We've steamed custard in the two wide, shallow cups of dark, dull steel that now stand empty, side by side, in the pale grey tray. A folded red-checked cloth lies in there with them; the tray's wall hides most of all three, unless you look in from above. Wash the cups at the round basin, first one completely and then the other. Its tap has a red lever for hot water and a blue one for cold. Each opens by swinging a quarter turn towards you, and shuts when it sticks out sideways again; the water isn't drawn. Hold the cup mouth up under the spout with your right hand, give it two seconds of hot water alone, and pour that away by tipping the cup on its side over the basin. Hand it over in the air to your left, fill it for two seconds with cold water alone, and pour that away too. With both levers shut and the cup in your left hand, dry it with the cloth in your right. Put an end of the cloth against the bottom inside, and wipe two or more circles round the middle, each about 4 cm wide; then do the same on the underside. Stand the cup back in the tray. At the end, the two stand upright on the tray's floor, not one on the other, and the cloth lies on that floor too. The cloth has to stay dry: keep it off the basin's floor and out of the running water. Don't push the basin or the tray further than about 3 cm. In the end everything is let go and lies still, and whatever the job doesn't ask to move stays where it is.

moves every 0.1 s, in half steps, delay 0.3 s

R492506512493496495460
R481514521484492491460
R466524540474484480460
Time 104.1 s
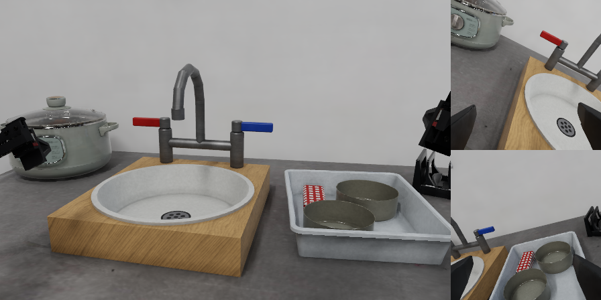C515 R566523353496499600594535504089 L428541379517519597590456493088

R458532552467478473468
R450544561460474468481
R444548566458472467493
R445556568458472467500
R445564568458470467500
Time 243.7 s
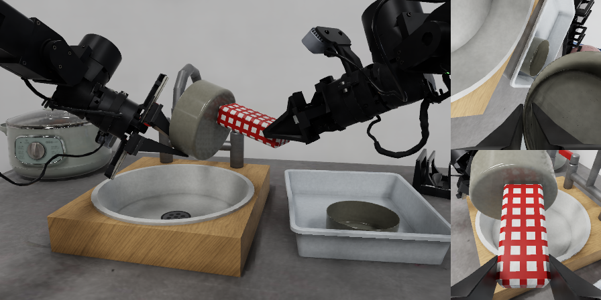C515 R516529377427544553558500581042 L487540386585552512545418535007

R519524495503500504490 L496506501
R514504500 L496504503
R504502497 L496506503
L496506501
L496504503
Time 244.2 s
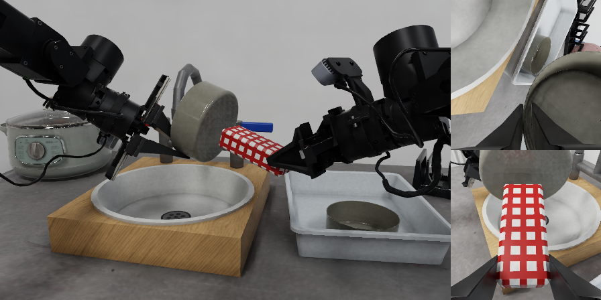C515 R518537371426541553559502581042 L487540386585552511546418535007

L496504503
L496504501
L496504501
L496504503
L496504503
L496504501
L496504501
L496504503
L496504503
L496504501
L496504503
L496504503
L496504501
L496504501
L496504503
L496504503
L496504503
L496504503
L496504503
L498504500
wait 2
R517504495500504500490 L501502504507506505494
R535508492498506498490 L503502508516512509494
R571512510491522495490 L510498512531520515494
R596514528483536493490 L515496514542528517494
R610512550476550490490 L519496517548534520494
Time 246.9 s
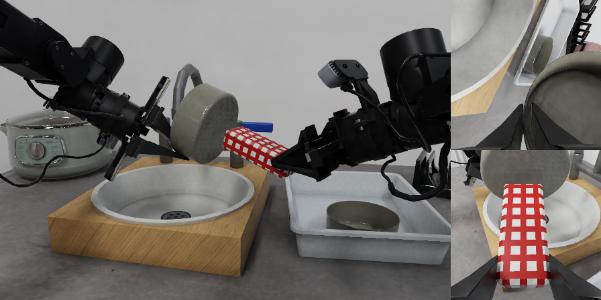C515 R520537371426540554560502580042 L487541386584554510548419533007

R611506564474558488490 L523498518548536522494
R606512573470562489490 L527498518551538524494
R602518576470562489490 L531498515551540524494
R599526580470564489490 L535500514550540522494
R597528583470564489490 L539502514550540522494
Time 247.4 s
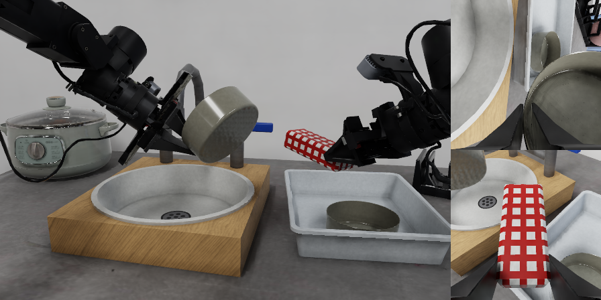C515 R542538381450553569583506556042 L492540390578562509563422493007

R594534585472564491490 L543502513548540522494
R592540586472564491490 L547502514548540522494
R580548575474556490490 L551504512548540522494
R568554567478548492490 L554506509548540522494
R546550543487532494490 L552508505544536519494
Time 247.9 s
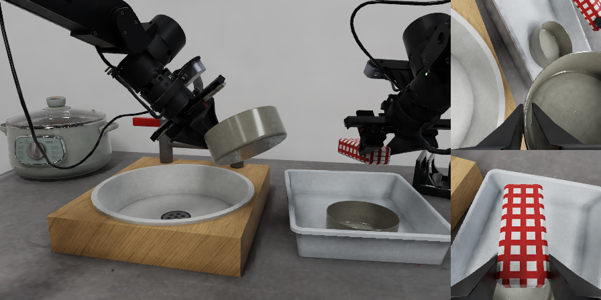C515 R563544401489571569599505510042 L501541393570571510563446445007

R531542525491520497490 L549508504540534518494
R518520513498510498490 L539508503529526515494
R514506508500506498490 L529506503522518510494
R511502504 L513504504511508506494
R511502502 L505500503
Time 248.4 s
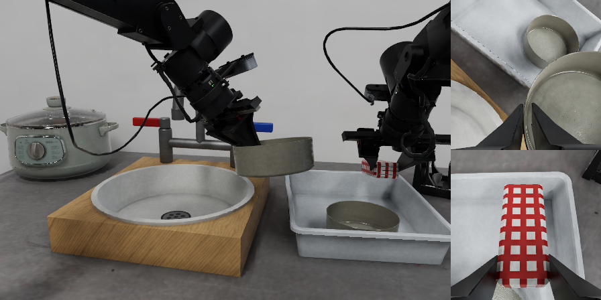C515 R573555413508580560599501485042 L514542394563576515547479414007

R510504500 L503498504
R510504500
R508504501
R508504501
R510504500
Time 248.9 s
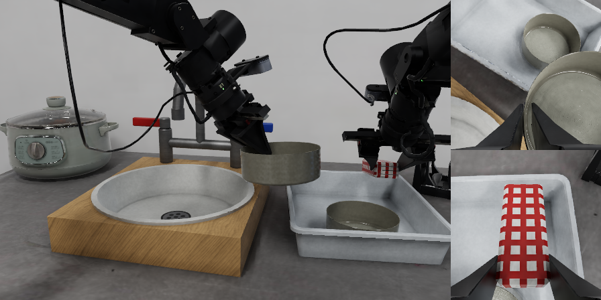C515 R573555414509580560599501484042 L516543395561578517542487410007

R510504500
R510504500
R508504501
R508504501
R508504501
R506504501
R506504499
R506504499
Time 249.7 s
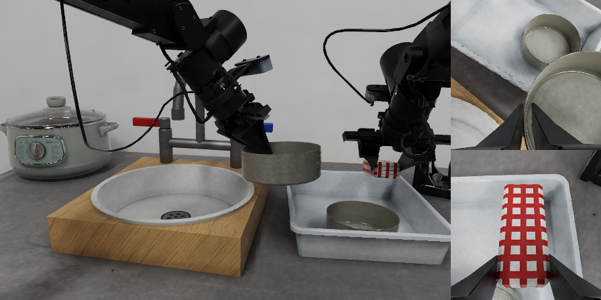C515 R574555414509579560599501484042 L517543395561578517542487410007

R506504499
R506504499
R506504499
R504504499
R504502499
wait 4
R501514504498502500490
R503528508
R504542510496504501490
R504548511
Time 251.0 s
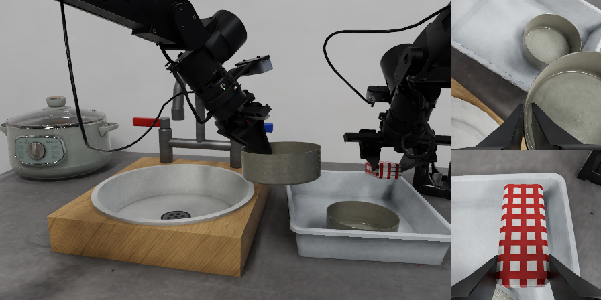C515 R574555414510580559598500483042 L517543395561578517542487410007

R504544510
R501538508500502500490
R501530508
R501528506
R499516504
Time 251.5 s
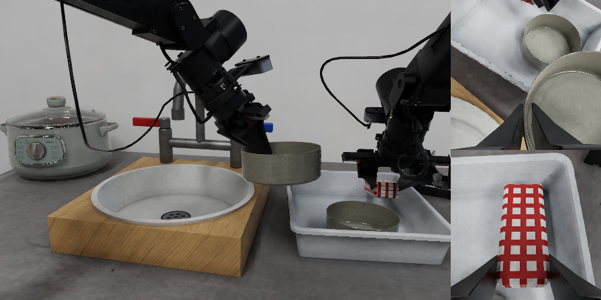C515 R575565415511582556598500481042 L517543395561578517542487410007

R499506504
R498500502500500500514
R500500502500500500513
R500500500500500500511
hold
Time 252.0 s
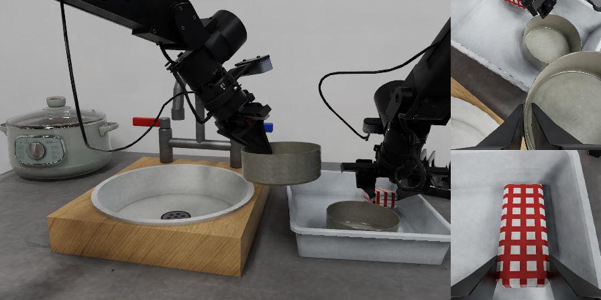C515 R576570416512582556598500480042 L517543395561578517542487410007

R499488496
R499474494
R498456490
R498446488
R480430469500488502500 L498502502502510500494
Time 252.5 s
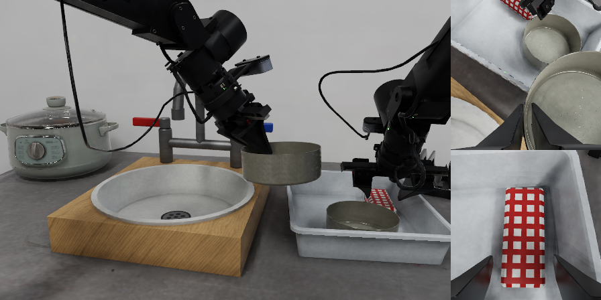C515 R576569416512582556598500480054 L517543395561578517542487410007

R465418451500476502500 L499502504504520499494
R430418435503454504500 L497504509506540501494
R404432427503436504500 L497506509509554503494
R389448424501428504500 L497506507509560503494
R390450426501426504500 L496508501507560503494
